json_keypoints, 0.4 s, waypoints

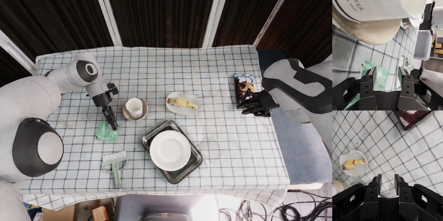R 557 -309 164, 9 42 -90, -54 -74 -40, 24. L 513 231 43, -73 -36 -58, -52 -25 82, 40. Camera 233 -17 865, 40 2 -92, 3 -100 -1
{"right": {"points": [546.6, -360.0, 272.2, 568.7, -293.0, 172.6, 544.9, -325.8, 155.1]}, "left": {"points": [600.8, 274.3, 112.0, 497.4, 223.2, 67.4, 528.6, 237.9, 18.4]}}

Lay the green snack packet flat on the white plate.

{"right": {"points": [546.6, -360.0, 272.0, 568.8, -292.9, 172.5, 544.9, -325.8, 154.8]}, "left": {"points": [563.3, 332.7, 107.6, 463.7, 274.1, 63.5, 493.4, 291.9, 14.1]}}
